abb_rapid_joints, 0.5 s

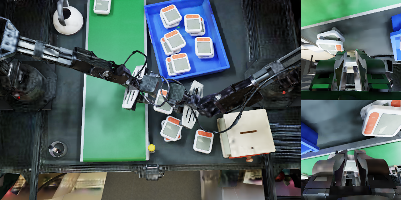R joints 26 -2 32 -39 39 73, -108 -83 115, 16 53 -83, -95 32 2, 11. L joints -5 6 28 -35 16 42, -80 -4 113, -24 -64 -73, 95 -32 -3, 14. Camera -304 11 989, 24 -1 -97, -2 -100 0
T_ROB_R: MoveAbsJ [26.4,-1.6,32.2,-38.5,39.0,72.6], vmax, fine, tool0;
T_ROB_R: g_MoveTo 10.7;
T_ROB_L: MoveAbsJ [-4.9,6.0,28.1,-34.8,16.2,41.6], vmax, fine, tool0;
T_ROB_L: g_MoveTo 13.5;

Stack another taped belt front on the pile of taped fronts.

T_ROB_R: MoveAbsJ [42.0,7.0,26.2,-47.6,50.4,96.2], vmax, fine, tool0;
T_ROB_R: g_MoveTo 10.6;
T_ROB_L: MoveAbsJ [-15.3,15.0,15.5,-14.9,17.8,20.0], vmax, fine, tool0;
T_ROB_L: g_MoveTo 14.3;
